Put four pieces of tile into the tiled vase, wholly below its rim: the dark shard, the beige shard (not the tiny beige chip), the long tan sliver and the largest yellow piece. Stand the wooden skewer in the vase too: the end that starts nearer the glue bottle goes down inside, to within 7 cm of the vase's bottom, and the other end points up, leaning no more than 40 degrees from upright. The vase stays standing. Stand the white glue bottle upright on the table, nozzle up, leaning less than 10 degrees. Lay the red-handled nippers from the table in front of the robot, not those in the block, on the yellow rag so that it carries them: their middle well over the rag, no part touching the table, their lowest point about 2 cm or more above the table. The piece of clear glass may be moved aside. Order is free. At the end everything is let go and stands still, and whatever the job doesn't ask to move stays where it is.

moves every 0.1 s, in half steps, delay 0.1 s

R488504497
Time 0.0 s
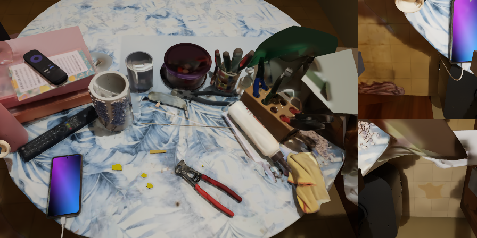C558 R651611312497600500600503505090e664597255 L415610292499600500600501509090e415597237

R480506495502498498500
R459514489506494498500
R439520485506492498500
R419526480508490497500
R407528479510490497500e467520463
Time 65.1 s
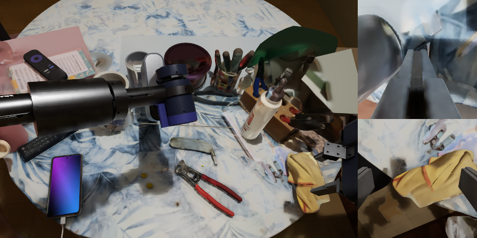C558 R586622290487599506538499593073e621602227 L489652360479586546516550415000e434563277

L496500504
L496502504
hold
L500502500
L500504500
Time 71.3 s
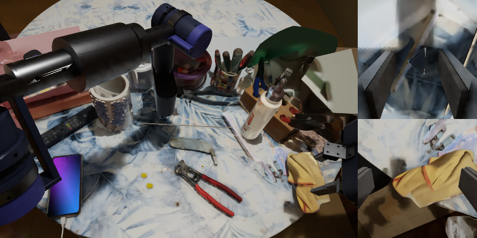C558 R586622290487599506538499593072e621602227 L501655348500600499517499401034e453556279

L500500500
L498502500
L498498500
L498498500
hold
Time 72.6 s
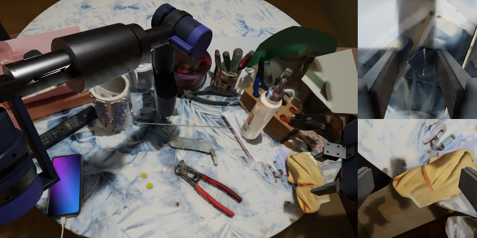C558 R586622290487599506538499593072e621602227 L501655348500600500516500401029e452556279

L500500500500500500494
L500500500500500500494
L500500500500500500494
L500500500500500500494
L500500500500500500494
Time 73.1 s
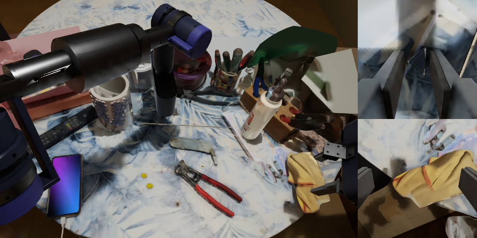C558 R586622290487599506538499593072e621602227 L501655348500600500516500401020e452556279

L500500500500500500494
L500500500500500500494
L500500500500500500495
hold
hold
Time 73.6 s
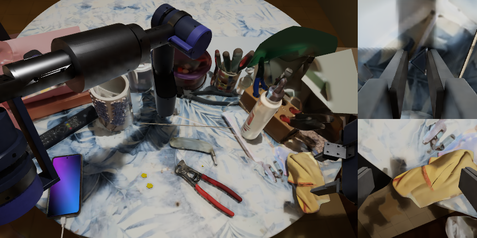C558 R586622290487599506538499593072e621602227 L501655348500600500516500401015e452556279

L500500500500500500507
hold
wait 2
L500488500
L500476500
L494450502
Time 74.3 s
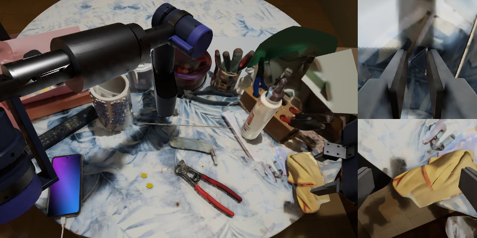C558 R586622290487599506538499593072e621602227 L501654347500600499516499401015e451556280

L488428503
L477410508
L471398508
L469394510
L471394510
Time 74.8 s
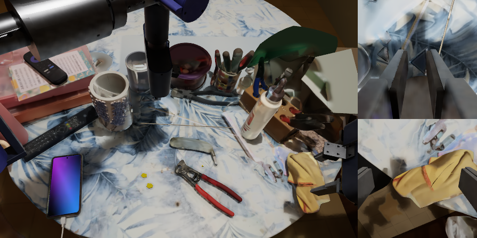C558 R586622290487599506538499593072e621602227 L497632348500600499516499401015e439550284

L464406503e461480509
L454418497e456488505
L441444488
L425466478
L424486474
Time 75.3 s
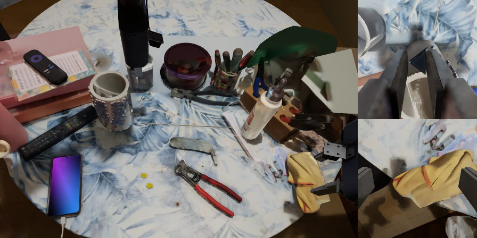C558 R586622290487599506538499593072e621602227 L484611347500600500516500401015e425545286

L424504470
L446506478
L467506487
L486502495
hold
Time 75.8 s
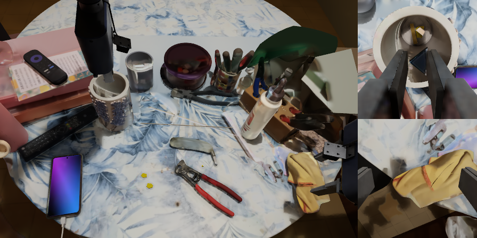C558 R586622290487599506538499593072e621602227 L470611341500600499516500401015e411549282

hold
hold
L498510500
L498520500
L496540498
L496554498
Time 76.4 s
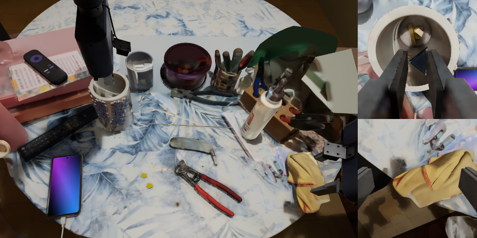C558 R586622290487599506538499593072e621602227 L470614341501600499516499401015e410550281

L496564496
L498566498
L498564498
L500562498
L500546498
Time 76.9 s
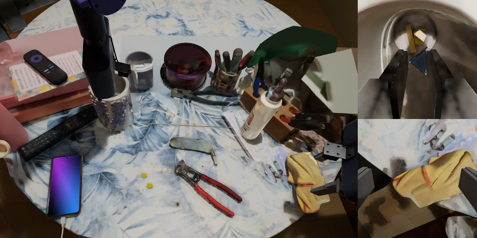C558 R586622290487599506538499593072e621602227 L469630341501600499517499401015e410556277

L500528498
L500512500500500500514e508512495
L500502500500500500510e506510496
hold
hold
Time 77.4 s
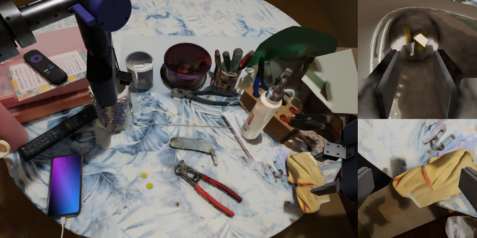C558 R586622290487599506538499593072e621602227 L469636341500600499517499401026e411559276

hold
hold
hold
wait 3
L500488500
L500476500
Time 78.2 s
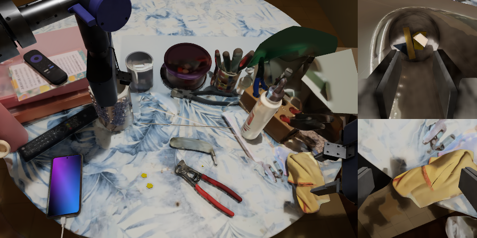C558 R586622290487599506538499593072e621602227 L469636341500600499517499401026e411559276

L500454500
L502432502
L502422502
L500420502
L502430502
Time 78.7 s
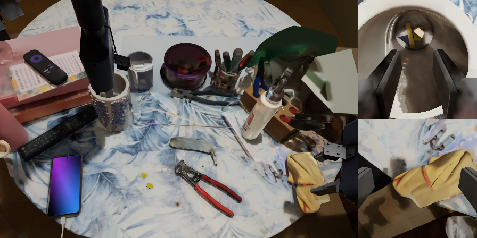C558 R586622290487599506538499593072e621602227 L469620340500600499516499401026e411554279

L508442503
L526470502500502500500e527494510
L542490503500506500500e539502509
L568512501500508500500
L584530500500510500500
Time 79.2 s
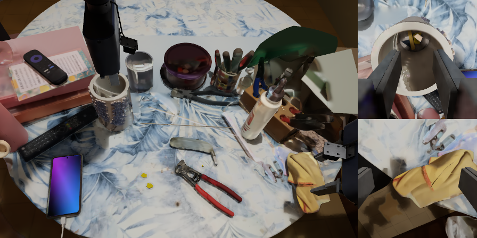C558 R586622290487599506538499593072e621602227 L476611341500600499514499401026e416551282

L589550497500512500500
L581568496500510500500
L571578491500510500500
L561586489500508500500
L557590488500508500500
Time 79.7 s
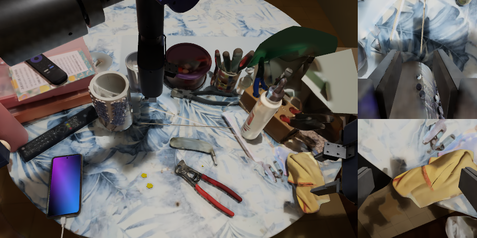C558 R586622290487599506538499593072e621602227 L497627340500600499504499400026e433555282

L555590488500508500500e564534477
L541584491500506500500e556532476
L529580490
L514554495
L504532498
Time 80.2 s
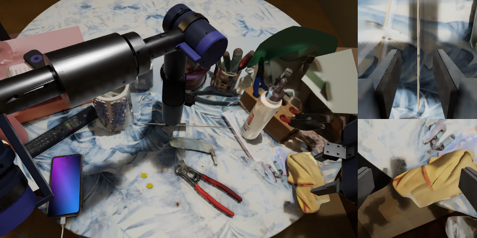C558 R586622290487599506538499593072e621602227 L507650338500600499499499400026e447562277

L500516500
L500504498
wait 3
L500502500
L500504498
hold
